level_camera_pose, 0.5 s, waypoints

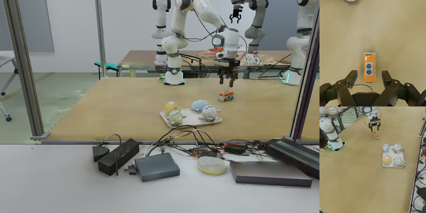R 451 447 1542, -1 100 1, -58 -1 81, 65. Camera 550, 0 36 93, 100 0 0
R613612635499600501442499581065

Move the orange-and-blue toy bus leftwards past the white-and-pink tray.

hold
